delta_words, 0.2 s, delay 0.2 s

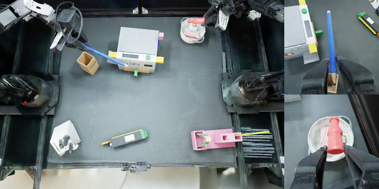R 279 789 547, -62 77 16, 24 0 97, 27. L -199 669 352, 68 67 -30, -32 -10 -94, 10. Camera 906, 0 97 25, 100 0 0

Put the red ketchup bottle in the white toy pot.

R away 1 tipaway 0 close 15 L right 51 up 34 near 44 tipaway 12 cw 7 tipleft 3 close 10
